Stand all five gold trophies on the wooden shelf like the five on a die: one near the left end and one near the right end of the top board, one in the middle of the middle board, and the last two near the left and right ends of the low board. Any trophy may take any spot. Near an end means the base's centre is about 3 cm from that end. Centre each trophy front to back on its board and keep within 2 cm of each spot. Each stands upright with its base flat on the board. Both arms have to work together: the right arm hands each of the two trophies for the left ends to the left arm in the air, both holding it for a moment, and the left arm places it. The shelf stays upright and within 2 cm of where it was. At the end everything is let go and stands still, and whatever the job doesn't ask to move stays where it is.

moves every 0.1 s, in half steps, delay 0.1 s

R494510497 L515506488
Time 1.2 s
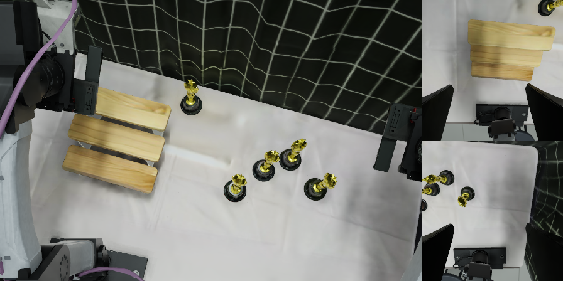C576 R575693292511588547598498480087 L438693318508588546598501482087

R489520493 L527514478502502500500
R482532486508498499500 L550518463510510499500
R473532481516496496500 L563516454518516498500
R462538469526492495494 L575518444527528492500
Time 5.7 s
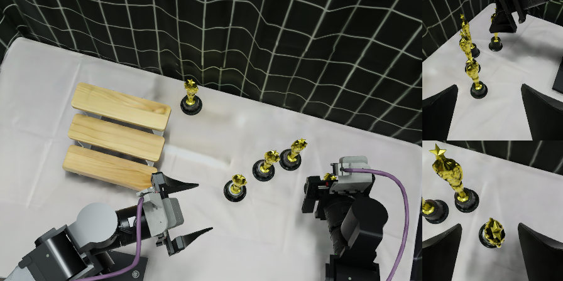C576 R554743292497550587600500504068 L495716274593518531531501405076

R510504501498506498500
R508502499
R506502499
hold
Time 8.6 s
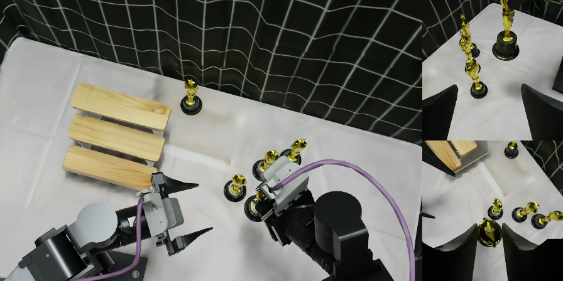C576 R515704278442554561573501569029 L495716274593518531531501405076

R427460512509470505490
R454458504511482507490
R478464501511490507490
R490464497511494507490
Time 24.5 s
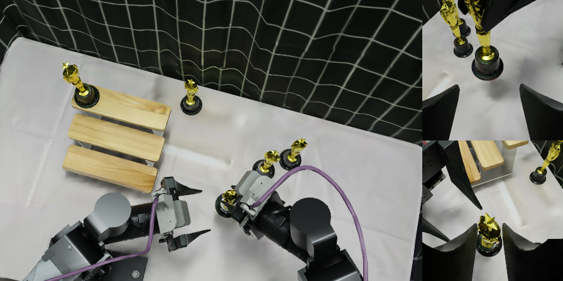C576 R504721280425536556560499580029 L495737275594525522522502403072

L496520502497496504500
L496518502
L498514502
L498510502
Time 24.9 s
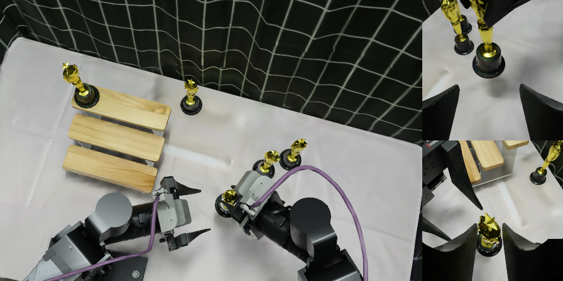C576 R503721280425536556559499580029 L495738275594526523524501403072

L498506500
hold
hold
hold
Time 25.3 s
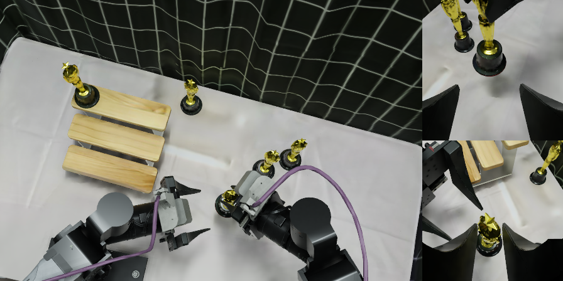C576 R503721280425536556559499580029 L495739275593527523524501403072

L508500501
L517498504
L527500507
L531504508
L536500511
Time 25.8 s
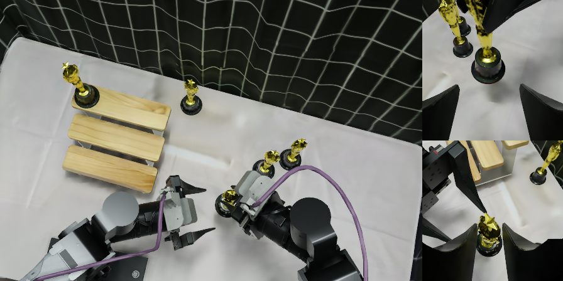C576 R503721280425536556559499580029 L498739276594526522523501403072

L538498513500500502500
L538492513
L538482513
L534470514503498494500
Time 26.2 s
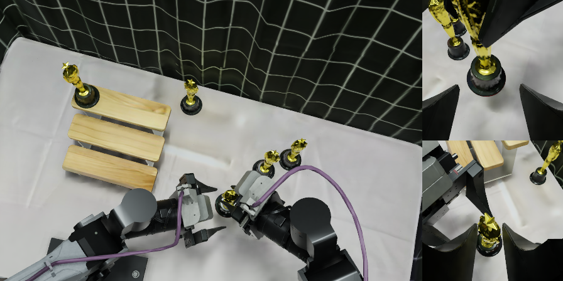C576 R503721280425536556559499580029 L503743276593530521522500402072

L530464516505498493500
L522466513503498494500
L517464510505500493500
L515462508505500491500
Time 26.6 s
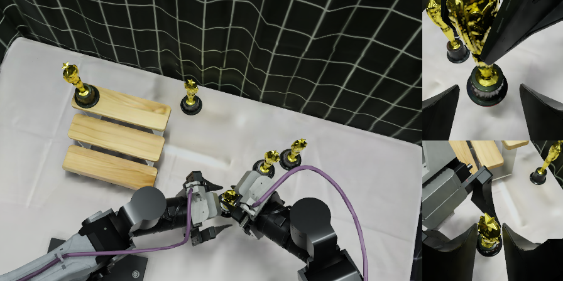C576 R503721280425536556559499580029 L506743277593531521523499403072

L515462508505502491500
L515462506505502491500
L515462508507500491500
L511470507505500493500
L506484503
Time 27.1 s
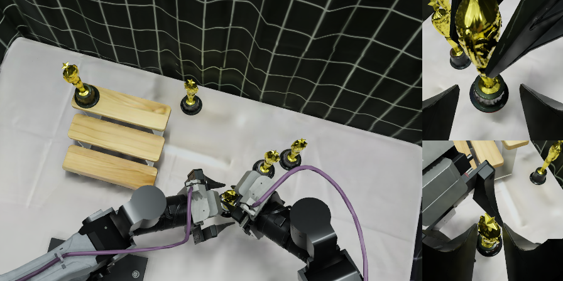C576 R503721280425536556559499580029 L507740278593528522523500403072

L502494500
hold
hold
hold
L500500500500500500460
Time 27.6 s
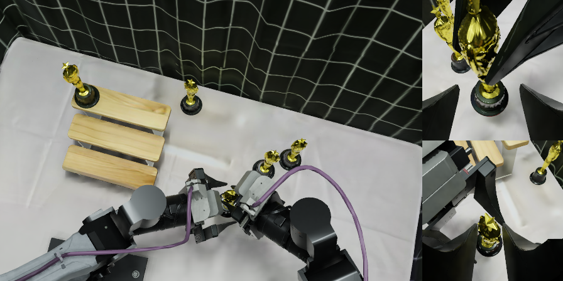C576 R503721280425536556559499580029 L508739279594527522523501403072

L500502500500500500460
L500500500500500500460
L500500500500500500464
L500500500500500500465
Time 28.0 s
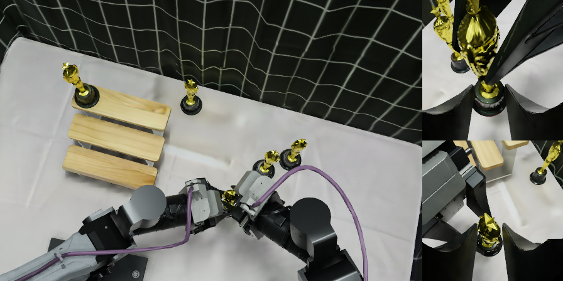C576 R504721280425536556559499580029 L508739278594527522522501403037

L500500500500500500465
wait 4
R500500500500500500516
R500502500500500500516
R500500500500500500514
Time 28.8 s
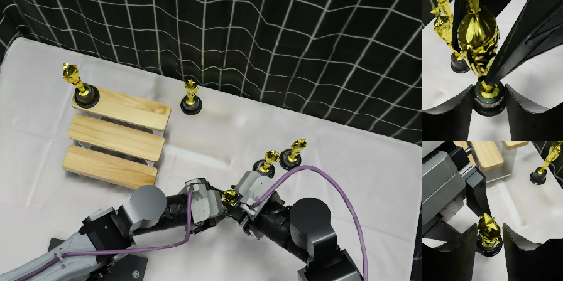C576 R504721280425536556559499580037 L508739278594527522522501403037

hold
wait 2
R517500490500504498500 L487498508
R533500478500506498500 L472496518
R544498480500518498500 L449488529500494500490
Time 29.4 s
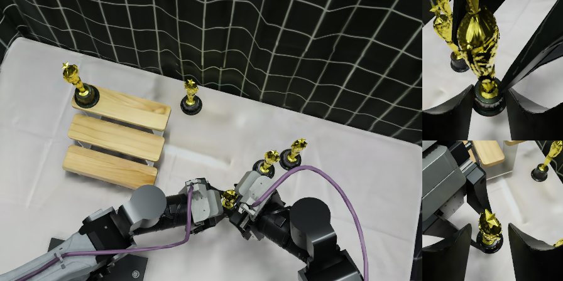C576 R505722279426538556560501580044 L507739279593528522523500403037

R543492486504524499500 L435476531502492498490
R536498497500534498500 L420458533505488495490
R532508510496544497500 L408444534507484495490
R529510518494554497506 L405438530509482495490
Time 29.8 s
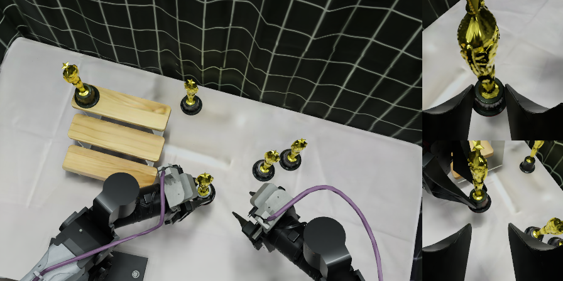C576 R510720276433537564568498573044 L493737286589530534536497407037

R531508524494562499506 L409438526511482494490
R536506532492572499506 L414446521511484494490
R541504537494578499500 L417454517512484496490
R544502543494586499505 L421462512514484496490
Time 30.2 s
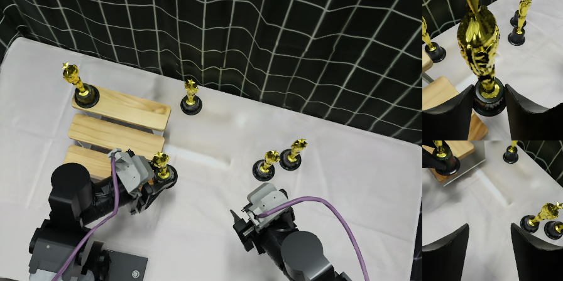C576 R511721277450541576583498556051 L474730293580530552555496417037

R546502542494590501500 L423466510516484498490
R546498542496594502506 L422472508516480500490
R544496541501596504500 L421478510518478500490
R539492539505594507505 L417490513518476502490
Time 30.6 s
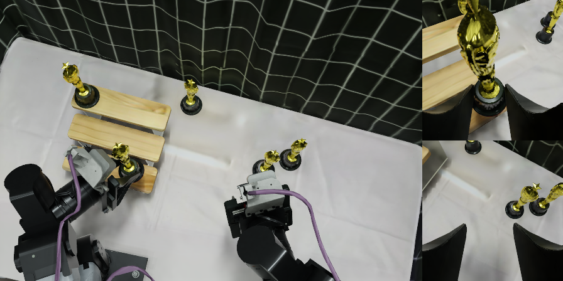C576 R515724282484550585598495521057 L458728295567531568572494431037

R535490538507592511500 L413496515521474503490
R529488537512586515505 L413502515523476509490
R519488534516578516500 L413506515524474511490
R515492534518568518500 L419514517524478513490
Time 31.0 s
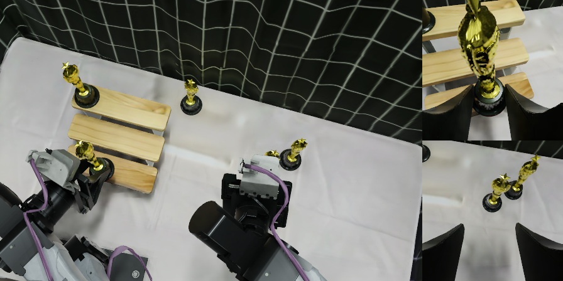C576 R519726286523555580597488480063 L442731296550531581586491449037

R513498535518560518500 L427522516520478512490
R517508534518546516500 L449534515515484506490
R519518536518536512500 L471544512510486497490
R517512526513522506500 L495546509502490486490
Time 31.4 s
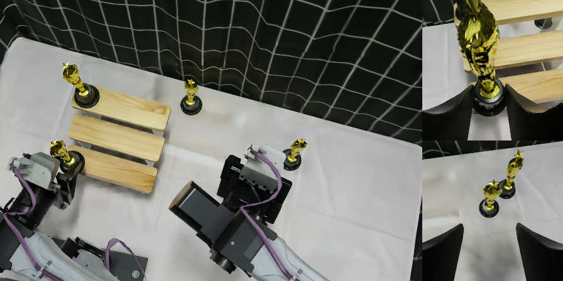C576 R521728290541554573589494454064 L428734300536528589592508460037

R512504517510514503500 L507542505497492478490
R511500509508508499500 L514538502495494476490
R509500507508506499500 L520536499493498477490
R509500507506506497500 L522528495493500481490
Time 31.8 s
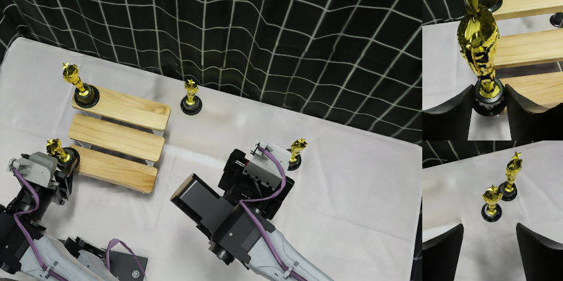C576 R521729292544554572586498449064 L425738302532526591593509465037

R511500505506506497500 L519522493496500484490
R508500503506504497500 L515518494498500488490
R506500501 L515516494498502488490
R506502499 L515516494499502490490
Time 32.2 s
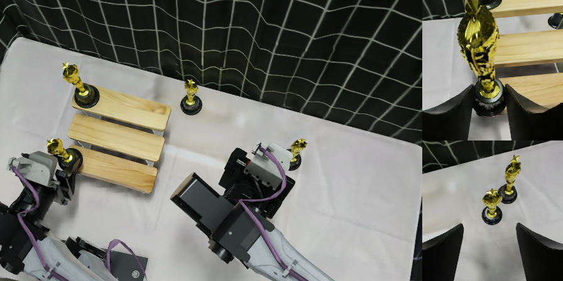C576 R522728293545552572585499448064 L426739302532526591594505466037

R506506497 L516516496499502490490
R504506498 L514512496499502492490
R504506498 L510504499
R502504498 L506498499
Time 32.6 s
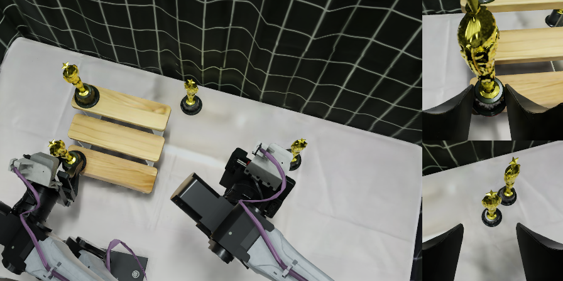C576 R522728293546551573585499447064 L427741302532526591594501466037

L504498499
hold
hold
hold
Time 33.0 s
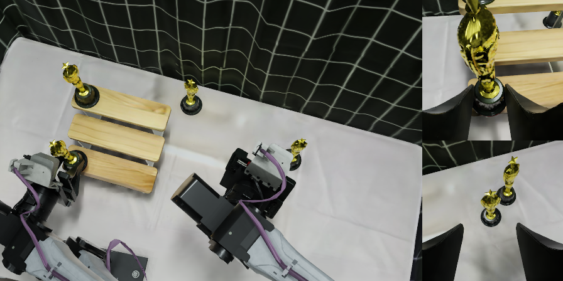C576 R523729293546551573585498447064 L428741302533525591594501465037

hold
hold
hold
R505508505 L498506502
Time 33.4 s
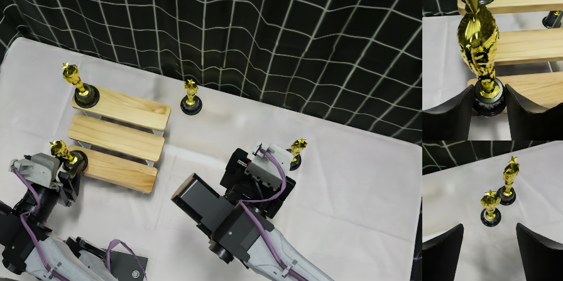C576 R523729293546551573585498447064 L428741302534525591594501465037

R508516513 L499510504
R516530518 L501518508500500498490
R519540522496498497500 L503522508499498494490
R523548523493496495500 L505524505497498490490
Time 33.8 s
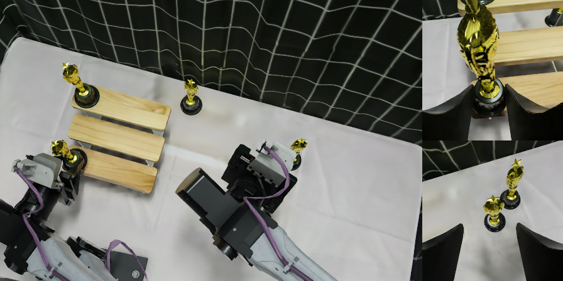C576 R524732296546550573584503446064 L427742303534524591593505464037

R523554525491496493500 L505524505494496489490
R521554521489494491500 L501520504495496491490
R518552518487492492500 L500518502493496491490
R512546513485492492500 L498512502493496493490
